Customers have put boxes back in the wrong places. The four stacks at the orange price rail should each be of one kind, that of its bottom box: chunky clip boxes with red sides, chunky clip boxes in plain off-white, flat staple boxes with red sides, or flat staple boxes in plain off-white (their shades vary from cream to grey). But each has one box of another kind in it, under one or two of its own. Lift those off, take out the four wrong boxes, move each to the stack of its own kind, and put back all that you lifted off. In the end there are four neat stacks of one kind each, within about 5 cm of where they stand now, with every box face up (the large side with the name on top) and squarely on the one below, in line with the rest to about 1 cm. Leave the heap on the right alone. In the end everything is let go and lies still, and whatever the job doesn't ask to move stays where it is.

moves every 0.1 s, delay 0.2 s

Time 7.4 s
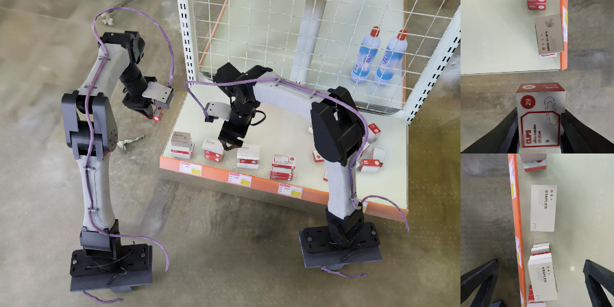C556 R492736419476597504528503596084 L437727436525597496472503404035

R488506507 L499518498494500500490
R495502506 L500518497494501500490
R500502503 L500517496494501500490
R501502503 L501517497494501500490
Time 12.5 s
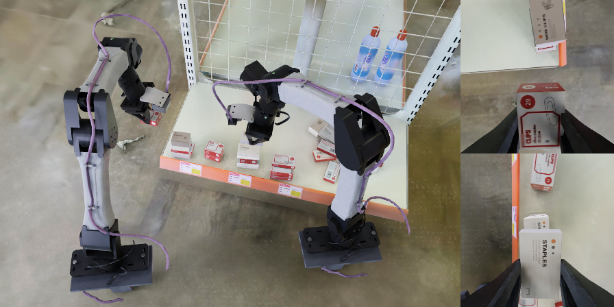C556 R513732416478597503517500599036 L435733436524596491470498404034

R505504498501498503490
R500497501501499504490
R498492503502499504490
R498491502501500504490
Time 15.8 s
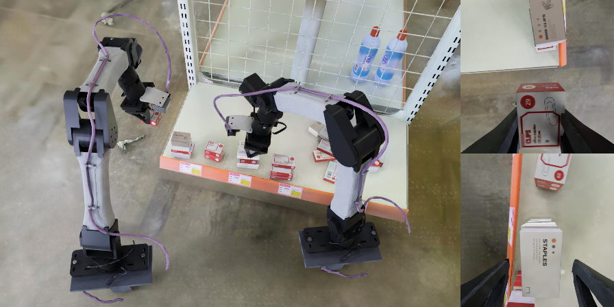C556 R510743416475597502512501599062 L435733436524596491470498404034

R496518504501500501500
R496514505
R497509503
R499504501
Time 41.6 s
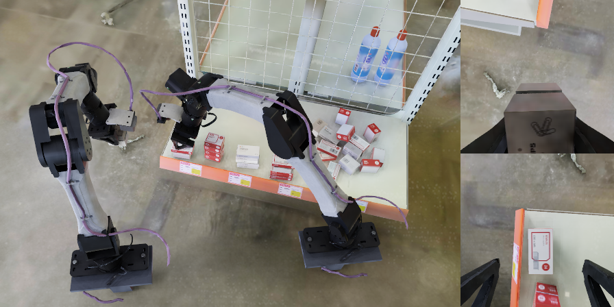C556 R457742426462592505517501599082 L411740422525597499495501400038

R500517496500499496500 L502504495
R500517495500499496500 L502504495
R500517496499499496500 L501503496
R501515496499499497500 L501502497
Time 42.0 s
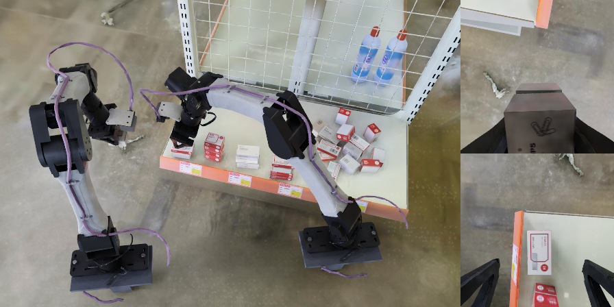C556 R456742426462592506517500599082 L411741422525597499495500400038

R502511499 L501502498
R502504500 L501502499
hold
hold
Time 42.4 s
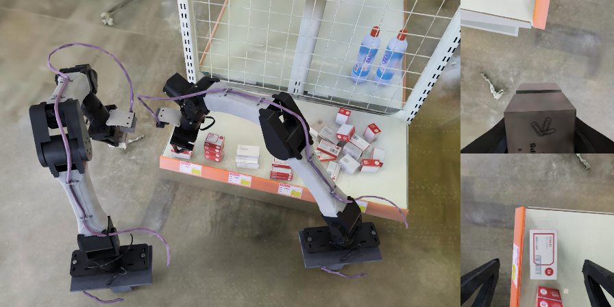C556 R456746425465593505516501599082 L412741421525597498495499400038

hold
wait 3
R499508502
R499519503
R496524505
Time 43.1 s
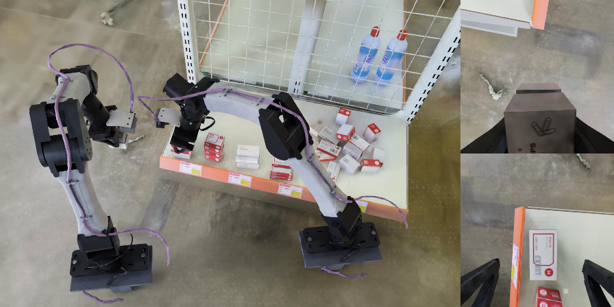C556 R456747425465593505516501599082 L412741421526597497495499400038

R493526507501500502500
R493520506
R495513504
R497505503501500501481
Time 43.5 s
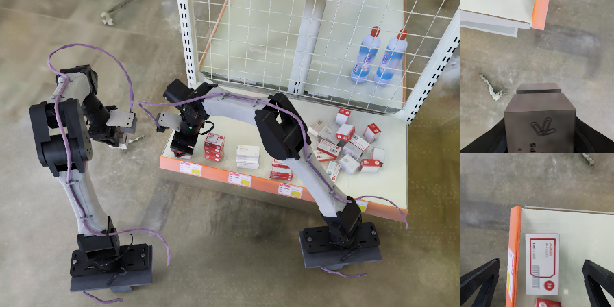C556 R456753425465593505516501599082 L412741421526597497495499400038

R499503502500500500481
R501503501499500499489
R501503501
R501503501
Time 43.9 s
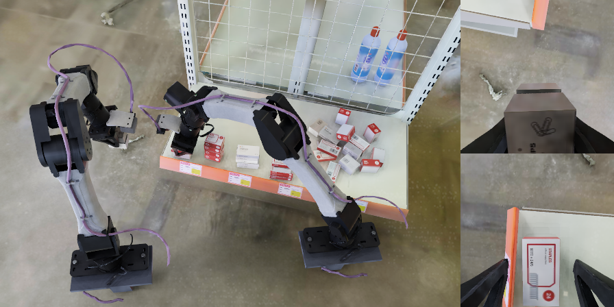C556 R455755426464593506516500599064 L412741421526597497495499400038

R501502501
hold
hold
hold
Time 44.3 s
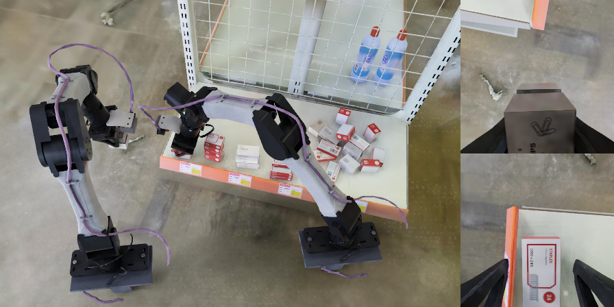C556 R455756426464593505516501599064 L412741421526597497495499400038

hold
hold
hold
hold
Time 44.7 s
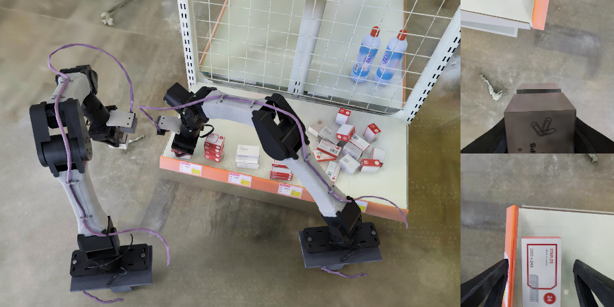C556 R455756426465594505516501599064 L412741421526597497495499400038

hold
hold
R499500500500500501471
R499499499500500501471
R499499500500500501460
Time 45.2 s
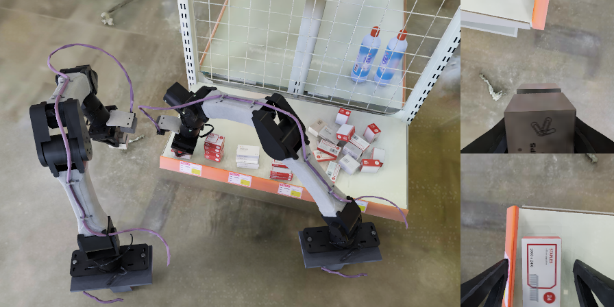C556 R455756426465594505516501599057 L412741421526597497495499400038

R499498500500500501464
R498484500501500501465
R497470501501500502465
R502449498500500501465
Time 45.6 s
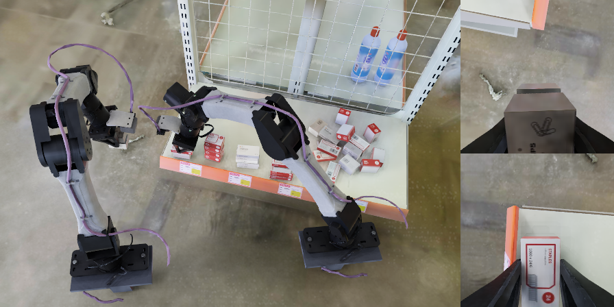C556 R455756426465594505516501599036 L412741421526597497495499400038

R507433495499500499490
R513433490497500496490
R517437488495500494490
R527452488496500495490 L509502501
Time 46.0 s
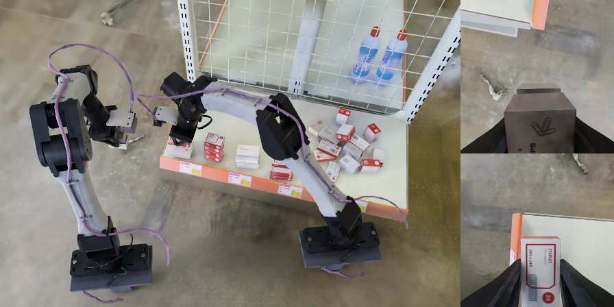C556 R454743427464593505516500599036 L412741421526597497495499400038

R537470488497500496490 L517505502499501500490
R547489489498500498490 L536510505
R545481496504500505490 L553514508499501500490
R545471499508500510490 L567515513500501500490
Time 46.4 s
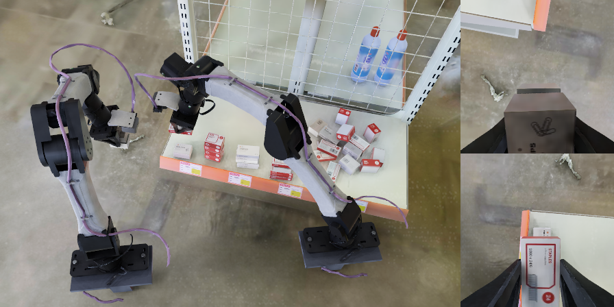C556 R460730424467594503516502599036 L414742422526597498494499400038

R544468499510499512490 L572513518502501500490
R552476493508498510490 L564511518502500500490
R559484489506497507490 L556507518502499499490
R567489485504497505490 L536502516503497499490
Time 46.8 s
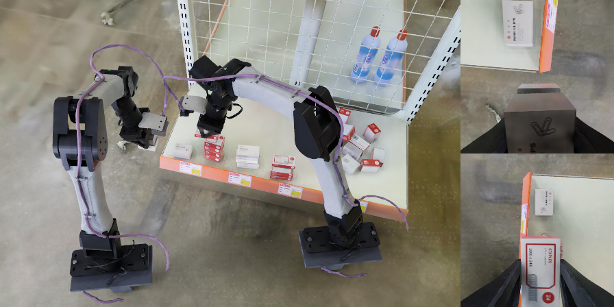C556 R479729420467594504517502599036 L436747423525597493485497401038

R571490483504496504490 L521499512502496500490
R575493480503495504490 L509497508502497500490
R576497477503494504490 L504496506
R576506476503494503490 L502496505
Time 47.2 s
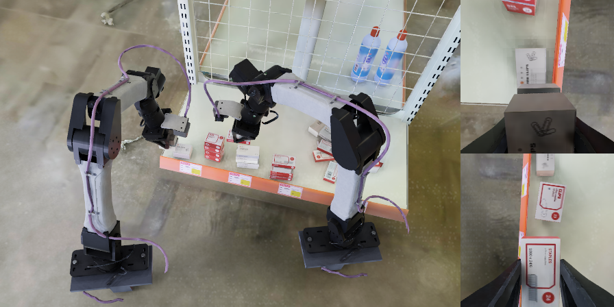C556 R503728415466594505517501599036 L448750426525597493483497401038

R575514475503493502490 L501496505502499500490
R566518476502492502490 L501496505
R557518478502492502490 L501496505
R539515482500495501490 L501496505
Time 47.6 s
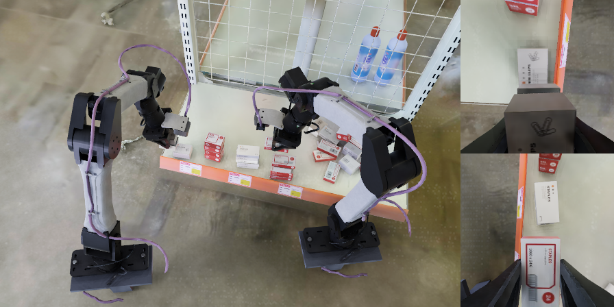C556 R529731410464593507517500598035 L448750426525597493484497401037

R526512485498499501490 L502496505
R511506489 L501496505
R503502490 L501496504
R500500491 L501497503
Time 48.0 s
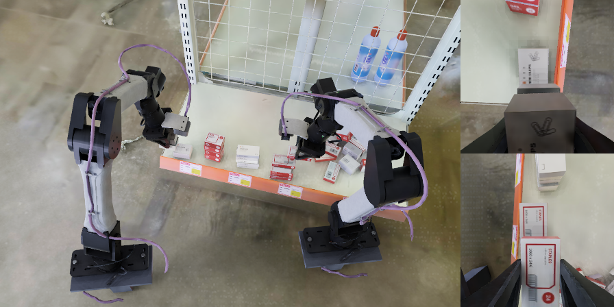C556 R543736407465593506517500599035 L448750426525597494484498401037

R500500491 L500498502
R500500491
R500500492
R500499494
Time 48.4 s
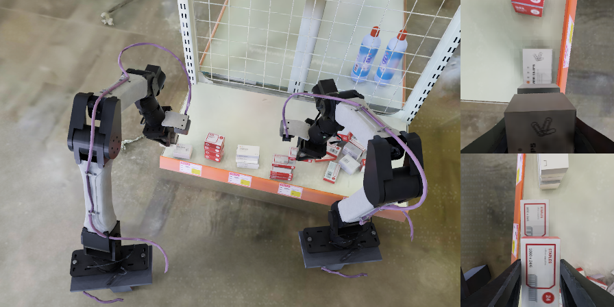C556 R544737406464593506516500599035 L448749427525597495485499401037

R500499496
R500500497
R500500498
hold
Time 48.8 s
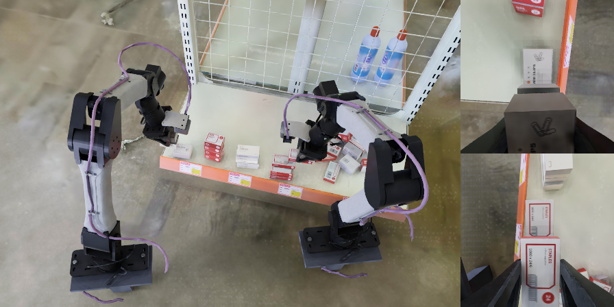C556 R543736405463593505516501599035 L448749427525597495485499401037

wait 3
R492499503 L505503497
R484499506 L511506495499500501490
R472503510500502499490 L521510493
R464508515501503500490 L527514491
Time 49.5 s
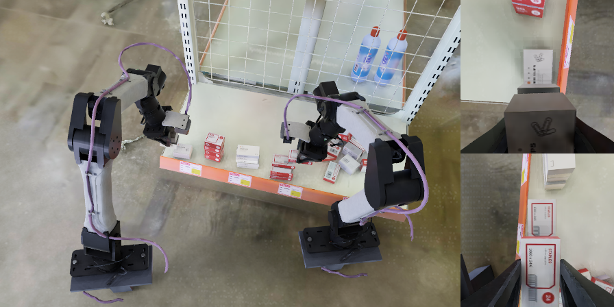C556 R543736404463593504516502599035 L449749427525597495484499401037

R472512517503504500490 L522517494499499500490
R483514518505505500490 L514520496
R494512514504504499490 L503521497
R498511508503502498490 L498519497497499501490
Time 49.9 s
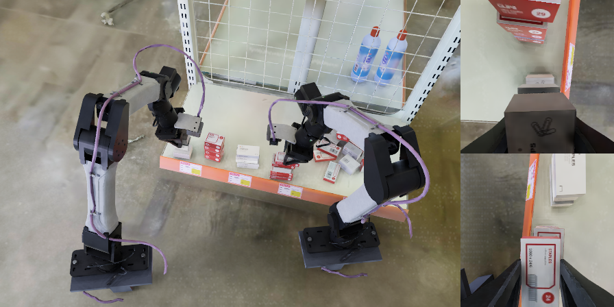C556 R534739405462592502514503599035 L458750426525597496482501402037

R499508506502501498490 L497515496
R499506505501500497490 L497512496497500501490
R499505504 L496512495497500501490
R500505503 L496512494497500501490
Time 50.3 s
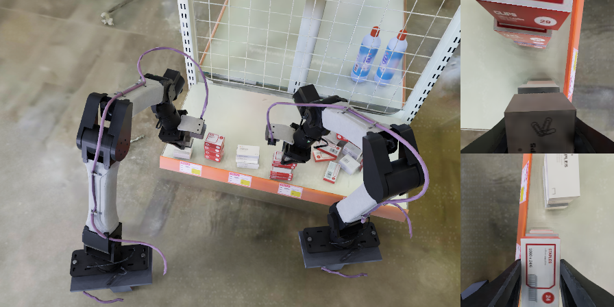C556 R533741406461592504516502599035 L460752426525597496482501402037

R500504504 L496511494497500501490
R499504504 L497510495497500501490
R499504503 L497508496
R499504504 L497508496
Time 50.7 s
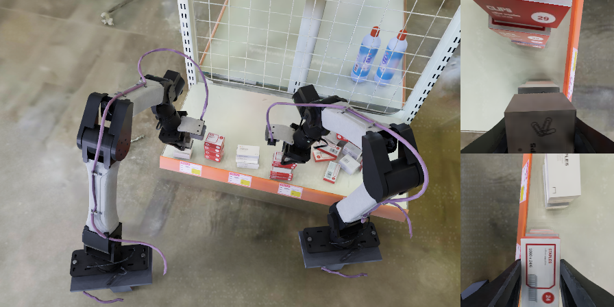C556 R533741406462592504516502599035 L459753426525597495482500402037

R500503503501501498528 L497507496498500501528
R500502503500501499528 L498504497499500501528
R502506503501501500525 L498503498499500500525
R505511502 L498502499
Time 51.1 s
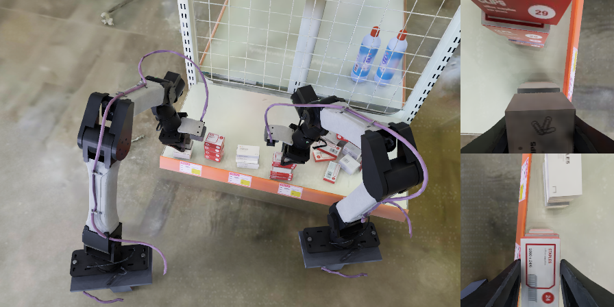C556 R533742406463593504515501599050 L459754426525597495482499402051

R505511501
R504510501501499500500
R503506502
R504504500500500500500
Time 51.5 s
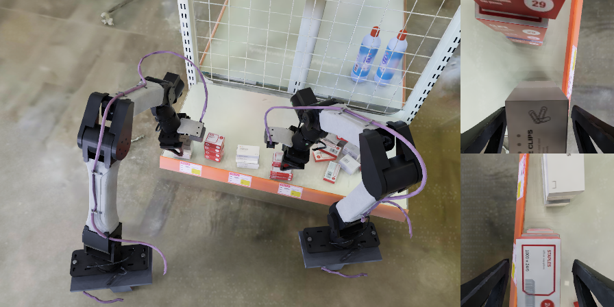C556 R533745407464593505516501599062 L459755425525597494483499402064

R504502499
R504502499
R504502499
R504502498
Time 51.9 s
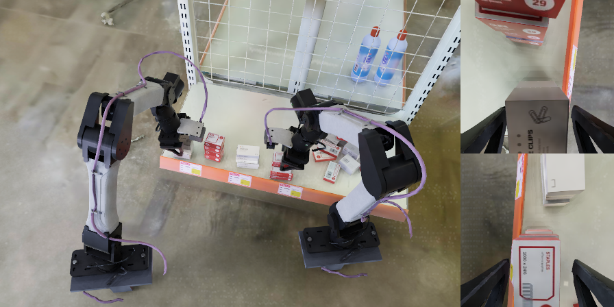C556 R533746407463593505516501599062 L459755425525597494483499402064

R504502499499500500494 L500487500
R504502499499500500494 L500475499
R503502498499500500474 L505457494499500500500
R501501498499499500478 L511441492499499500500
R500501498500499500460 L529426486499498499500
R500499499500499500463 L544417478498496497500
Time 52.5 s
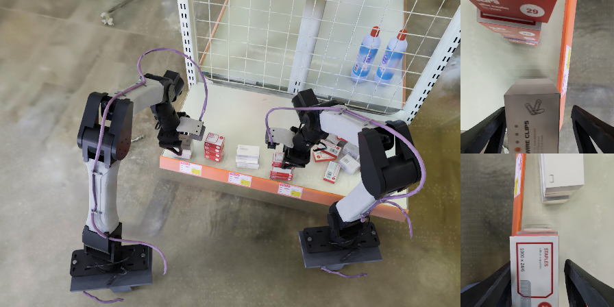C556 R534746407464593505516501599041 L458751425524597492482496402064

R500489499500500500464 L559423474496496495521
R500478500501500501464 L564434471494494493521
R508470496500499501490 L570460475495493490511
R516464493501499501490 L577487479495492489500
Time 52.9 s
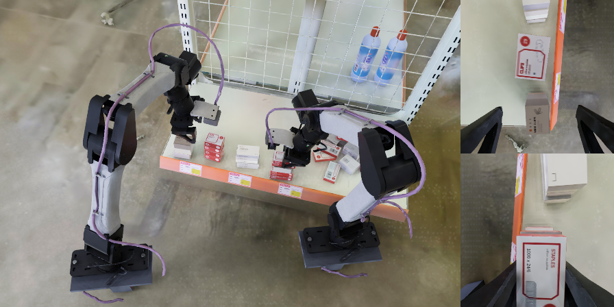C556 R535746406464593504516502599036 L473730423527596493481498402079

R537471485501497501490 L585514482496493488500
R552482475499495501490 L592523488499493486500
R563490472499494502490 L596520492501493483500
R564495469499492503490 L597517492502493483500
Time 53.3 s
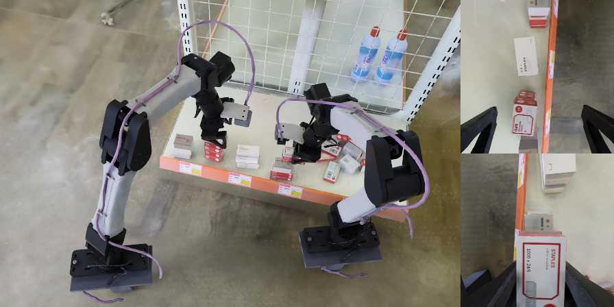C556 R543739405465593506518500598036 L496728415534594490483496402084

R556497474500491503490 L587515492501494485500
R548497480501491503490 L579511492501495487500
R531498488501494503490 L557503494501497491500
R520499494500500502490 L539498494501499494500
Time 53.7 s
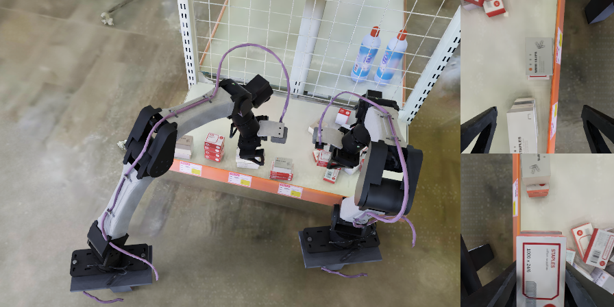C556 R570738399466594508522500598036 L525741408543590490484496401084

R508496499 L522492498501499495500
R502494501 L513489502501499496500
R499494501 L510488503502499496500
R499494501 L510489503502499496500
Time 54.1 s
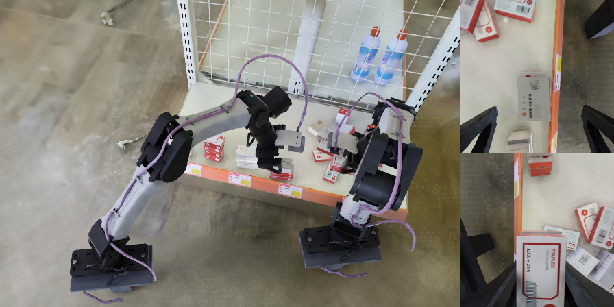C556 R575739398465593507522501597036 L532743405544589489483496402084

R499494501 L509491502501499496500
R499494501 L509490502501499496500
R499495501 L508491502501499497500
R498496500 L507492502501499497500
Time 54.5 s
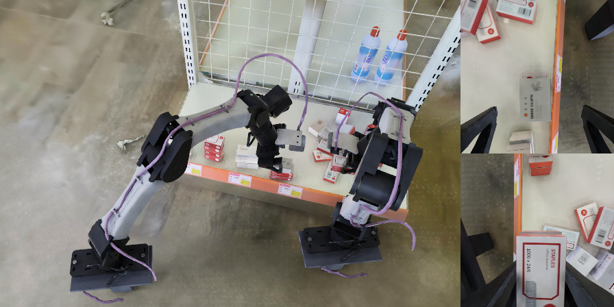C556 R575739398465593508522500598036 L533743406545589490483497401084

R498498499 L505496501
R498498500
R499499500
hold
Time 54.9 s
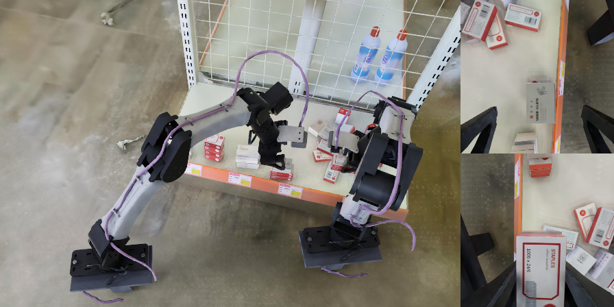C556 R575738398464593507522501598036 L535740407547588491485499401084

hold
hold
L500513499500501500500
L501524497500502500500
L502532498500502500500
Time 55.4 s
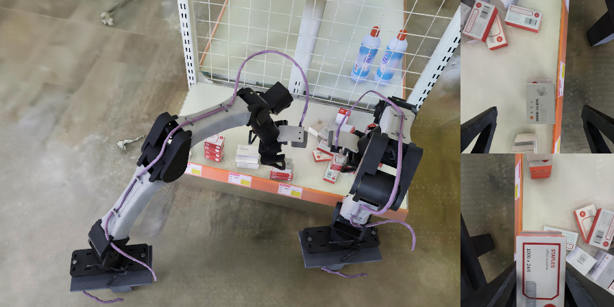C556 R574738398464593508522501598036 L535740407548587491485499401084

L503534500501502499500
L504525501502502498500
L502516500
L500509499501501500480
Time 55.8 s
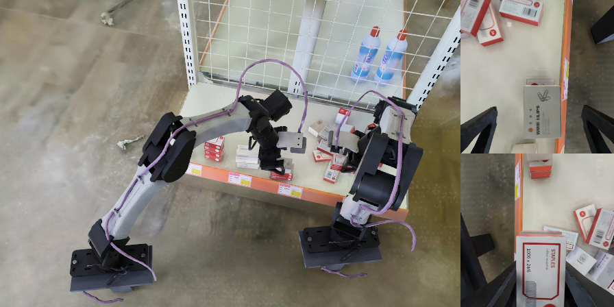C556 R574738398464593508522501598036 L535748407548587491485498401084

L497506497500501501480
L496506496499501502489
L496506496
L496506496
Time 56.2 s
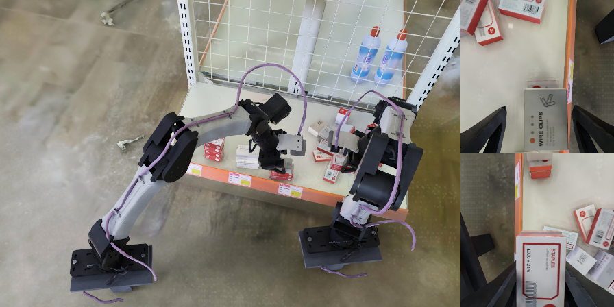C556 R574738398464593508522501598036 L536751407549587492485499401065

L496506496
L496505496
L496505496
L496505496
L496505496
L496505496
L497504497
L499501498
hold
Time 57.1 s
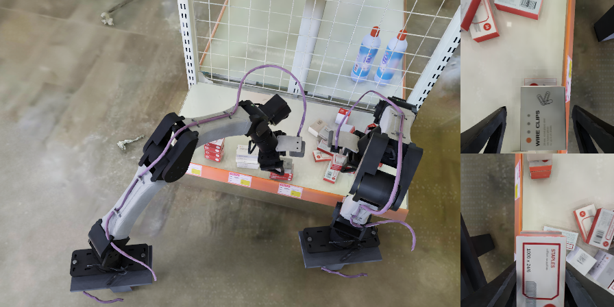C556 R574738398464593508522501598036 L535752407548587491484498401065

hold
hold
hold
L500499501501500500472
L500499501501500500472
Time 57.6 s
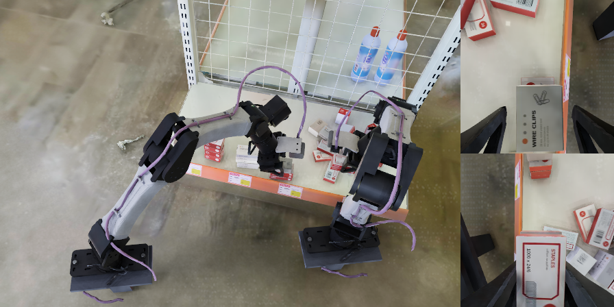C556 R574738398464593508522501598036 L535752406547588490484498401065

L500498501501500500460
L501497501501500500462
L500484502501500499466
L500470503502500498466
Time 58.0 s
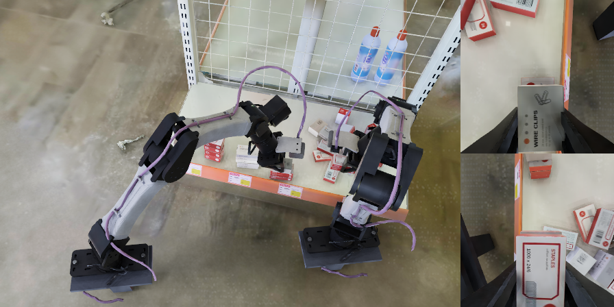C556 R575738398464593508522500598036 L535752406547588490484498401035

R490503501 L481456502501500499466
R481506503 L465443502501500499490
R458514511501502501490 L449428499
R440520518501505502490 L439418501502501497490
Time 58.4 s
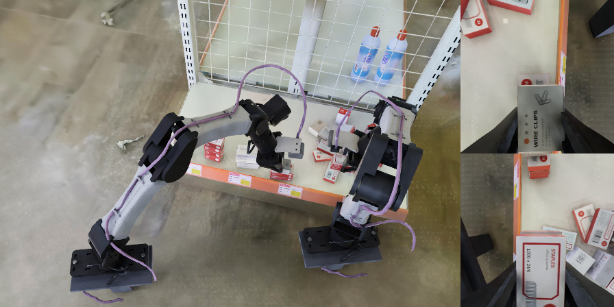C556 R573738398464593509521499598036 L531749404544589488482495402035

R433524523501507503490 L435422501502502496490
R435523527501510503490 L434432498501504497490
R454516525501510502490 L430459502500505497490
R469511521501508501490 L428478508500505497490
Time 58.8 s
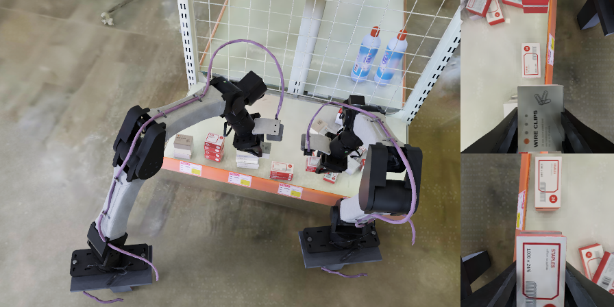C556 R555743400464593506515500599036 L515729406546588490483498401035

R487507512500505500490 L426496517502505497490
R495505504499501499490 L429503524505506496490
R498504499 L431509525505507495490
R499503498499498498490 L431512525504508495490
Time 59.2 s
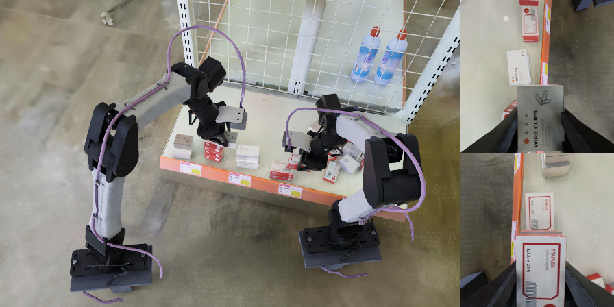C556 R545747404462592507519501598036 L490726412545588489483496402035

R499503498 L431510525504507495490
R499503498 L431510524504507496490
R499503499 L438513519501506497490
R499503499 L445515515499506498490
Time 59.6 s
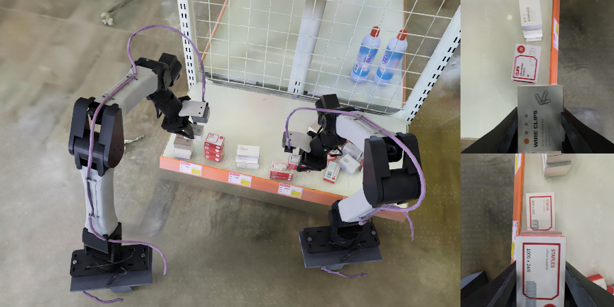C556 R545747404462592506519501598036 L463732424548588493482502402035

R500503499 L464509509498503498490
R501502500 L479503506498500498490
L493496501
L499494500
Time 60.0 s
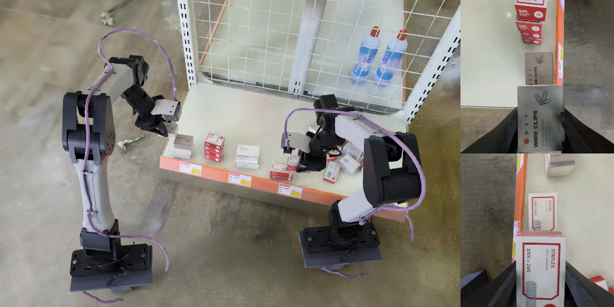C556 R545747403463593505518501598036 L448739428547588490481499402035

L501493500
L501493499
L501493499
L501493499
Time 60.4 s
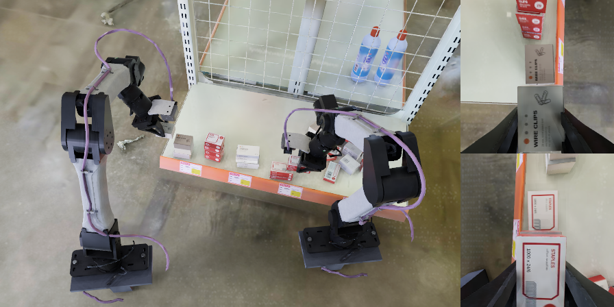C556 R545748403464593505518502598036 L446739429547588490481499402035

L502494499
L502496499
L501498499
hold
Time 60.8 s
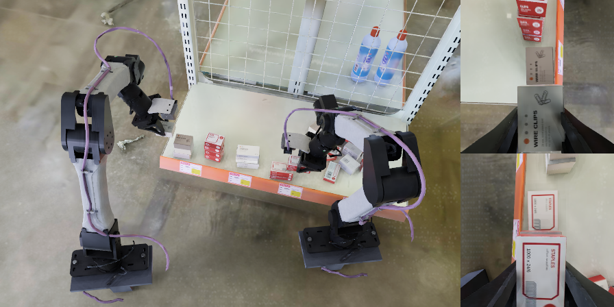C556 R545747403464593505518502598036 L447738429548587490481499402035

hold
hold
hold
R492497505 L508501498
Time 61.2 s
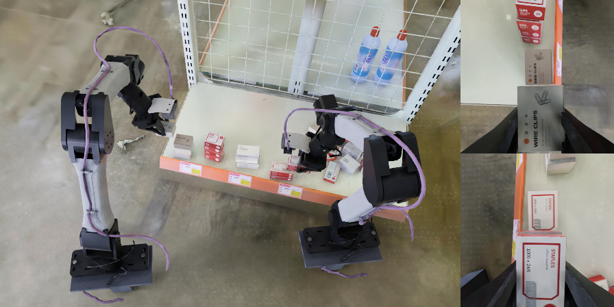C556 R545747403464593505518502598036 L447737428549587489481498402035

R485494509502501501490 L516501495502500500490
R473497514502502501490 L527505495502497500490
R467501517503504501490 L537508494502495500490
R474510514502504501490 L531507499504494500490
R485515511502505501490 L520505505505494499490
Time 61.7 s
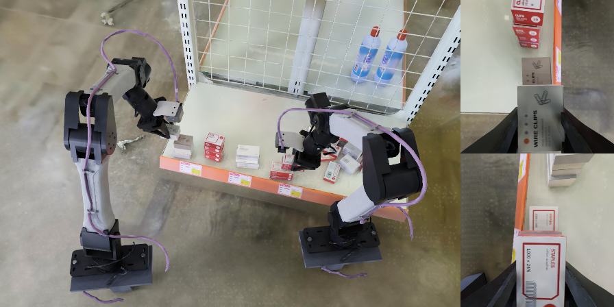C556 R539747405463593504514501599036 L452740426548587487480497402035

R495513508502504501490 L507501507505495499490
R499512503 L499500506504496499490
R500509500500501500490 L498499503503498500490
R501507499 L497498502
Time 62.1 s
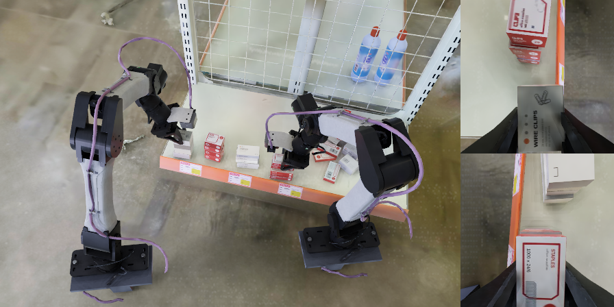C556 R534750407463593505515500599036 L460744426548587488481497402035

R501505498499501499490 L497498501
R501505497 L497498501
R502505497 L497498501
R502505497 L497498501
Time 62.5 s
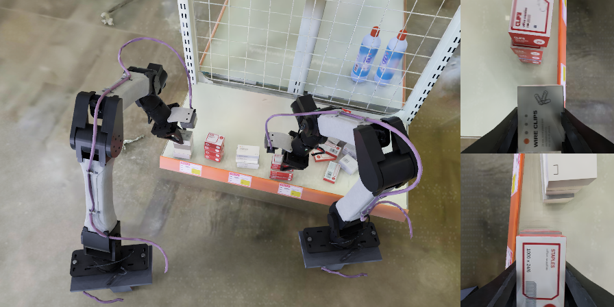C556 R534751407463593505515500599036 L460744426549587488481498402035

R502505498 L497498501
R502505498 L497497501
R502504498499501499527 L497497501501498501531
R501503499499501500527 L498497501500499501531
